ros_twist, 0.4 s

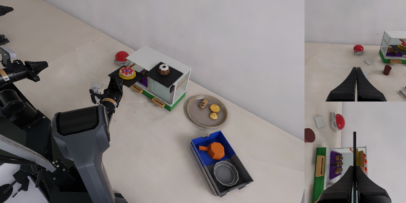R 360 52 169, 86 50 -12, 14 0 99, 5. L 180 313 242, 97 4 -23, 4 -100 -1, 0. Camera 44 -403 698, 48 40 -78, 65 -76 0

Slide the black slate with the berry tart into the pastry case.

right_twist: {linear: {x: 0.014, y: -0.011, z: -0.015}, angular: {x: -0.01, y: 0.01, z: 0.01}}
right_gripper: {position: 0.000}
left_twist: {linear: {x: 0.000, y: 0.000, z: 0.000}, angular: {x: 0.00, y: 0.00, z: 0.00}}
left_gripper: {position: 0.000}
